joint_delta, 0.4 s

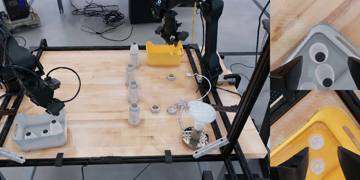R joints -55 103 73 -62 13 74, 279 -320 87, 7 -22 -97, -62 -77 13, 35. L joints -47 101 76 -64 -13 -97, -220 220 114, 13 -18 -97, -65 -76 5, 53. Camera -873 -73 813, 74 -3 -68, -3 -100 1

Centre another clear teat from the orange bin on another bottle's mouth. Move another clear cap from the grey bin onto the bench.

R500500500500500500499 L495558514494519450499
